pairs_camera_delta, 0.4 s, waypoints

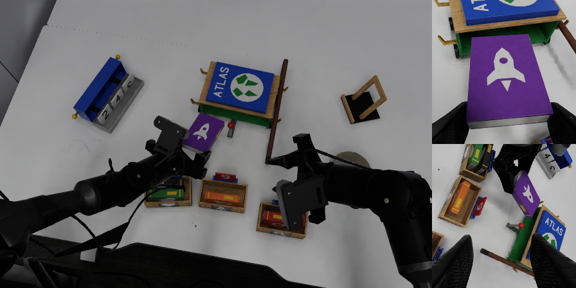R 107 53 672, -56 -4 82, -23 -95 -20, 44. L -51 10 872, 47 -28 84, 84 43 -33, 65. Camera 944, 0 -38 -92

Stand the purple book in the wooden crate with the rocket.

R: position x=-4 y=+1 z=+0 rotation rx=-0.2 ry=-1.2 rz=+0.2 | L: position x=+48 y=+29 z=-60 rotation rx=-20.2 ry=+20.1 rz=+3.2 grip=-41
